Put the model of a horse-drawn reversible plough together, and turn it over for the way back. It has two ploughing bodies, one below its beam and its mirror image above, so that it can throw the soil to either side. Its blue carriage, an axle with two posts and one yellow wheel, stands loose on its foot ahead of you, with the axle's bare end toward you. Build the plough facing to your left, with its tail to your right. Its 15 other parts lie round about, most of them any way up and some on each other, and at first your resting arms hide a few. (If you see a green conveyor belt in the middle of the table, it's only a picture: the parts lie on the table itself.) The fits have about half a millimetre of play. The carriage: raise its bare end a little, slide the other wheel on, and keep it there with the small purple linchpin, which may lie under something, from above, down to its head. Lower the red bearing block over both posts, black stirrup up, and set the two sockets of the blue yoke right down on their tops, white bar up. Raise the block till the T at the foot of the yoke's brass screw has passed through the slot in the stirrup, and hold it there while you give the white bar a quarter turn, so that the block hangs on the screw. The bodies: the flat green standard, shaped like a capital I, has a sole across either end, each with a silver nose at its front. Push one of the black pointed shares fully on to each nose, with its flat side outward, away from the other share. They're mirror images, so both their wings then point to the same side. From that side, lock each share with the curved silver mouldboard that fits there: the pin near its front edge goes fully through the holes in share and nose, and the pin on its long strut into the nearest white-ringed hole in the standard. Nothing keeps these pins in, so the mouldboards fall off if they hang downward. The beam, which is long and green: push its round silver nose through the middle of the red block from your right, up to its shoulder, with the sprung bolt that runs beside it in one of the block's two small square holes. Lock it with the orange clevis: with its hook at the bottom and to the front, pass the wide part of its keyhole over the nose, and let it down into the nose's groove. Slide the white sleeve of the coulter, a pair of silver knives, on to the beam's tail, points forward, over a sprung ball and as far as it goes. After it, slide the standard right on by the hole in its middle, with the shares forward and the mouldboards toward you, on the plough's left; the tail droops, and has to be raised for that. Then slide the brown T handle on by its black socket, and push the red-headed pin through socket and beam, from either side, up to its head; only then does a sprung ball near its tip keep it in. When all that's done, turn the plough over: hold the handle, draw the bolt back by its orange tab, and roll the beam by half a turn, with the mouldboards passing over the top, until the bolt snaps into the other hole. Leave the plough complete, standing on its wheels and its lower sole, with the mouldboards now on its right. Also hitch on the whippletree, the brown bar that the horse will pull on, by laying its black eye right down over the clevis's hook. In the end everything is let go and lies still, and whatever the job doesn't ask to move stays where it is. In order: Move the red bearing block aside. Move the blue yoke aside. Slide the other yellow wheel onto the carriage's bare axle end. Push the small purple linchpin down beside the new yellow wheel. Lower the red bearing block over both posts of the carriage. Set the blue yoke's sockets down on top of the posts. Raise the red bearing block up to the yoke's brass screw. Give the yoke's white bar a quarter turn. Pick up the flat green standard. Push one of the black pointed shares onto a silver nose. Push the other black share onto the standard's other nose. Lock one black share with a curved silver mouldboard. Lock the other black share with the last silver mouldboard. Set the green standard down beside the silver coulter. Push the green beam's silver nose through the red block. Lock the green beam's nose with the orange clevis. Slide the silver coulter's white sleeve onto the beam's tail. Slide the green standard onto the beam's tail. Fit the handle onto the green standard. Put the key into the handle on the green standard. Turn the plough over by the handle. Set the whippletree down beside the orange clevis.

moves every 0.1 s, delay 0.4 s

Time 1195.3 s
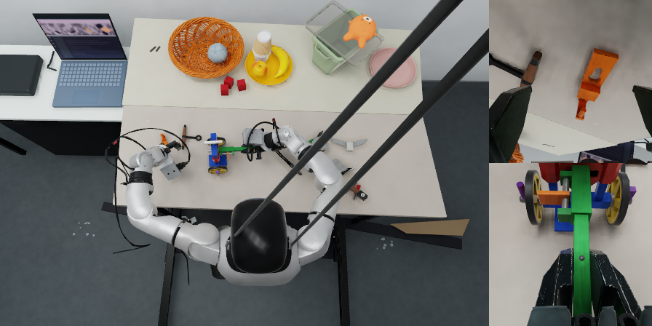C572 R498743340424565497494498600011e558702304 L434753343496589546409516462080e434700281

L497492506503499500500
L497496503
L497497502
L498498501
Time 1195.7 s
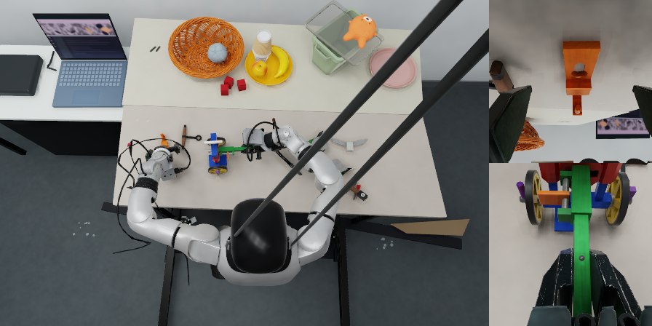C572 R498743340424565497494498600011e558702304 L429756347483578560403499475080e433703278

L498498501
L498499501
hold
hold
